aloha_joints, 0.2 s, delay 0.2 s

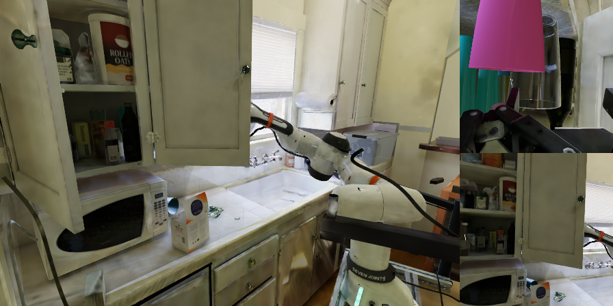R joints 113 -82 -71 -89 -45 133 -41, 771 7 472, 57 75 -34, -80 59 -5, 88. Camera 1 806 632, 53 -81 -24, -84 -55 0
[1.980, -1.433, -1.244, -1.546, -0.791, 2.323, -0.721, 1.00]

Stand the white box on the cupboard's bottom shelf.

[1.794, -1.481, -1.201, -1.725, -0.692, 2.153, -0.807, 1.00]
